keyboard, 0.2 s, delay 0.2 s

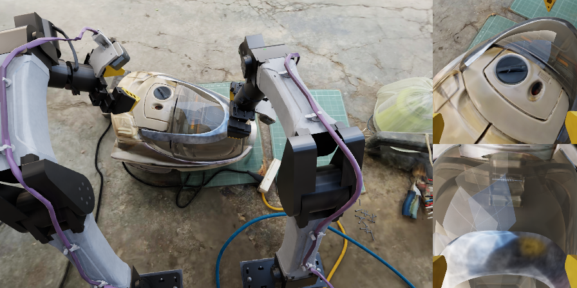R 48 602 320, -29 96 1, -7 -1 -100, 92. L -216 491 348, 63 70 32, 51 -6 -86, 93. Camera 823, 0 93 37, 100 0 0

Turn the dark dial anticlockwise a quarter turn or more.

L> a1 x1
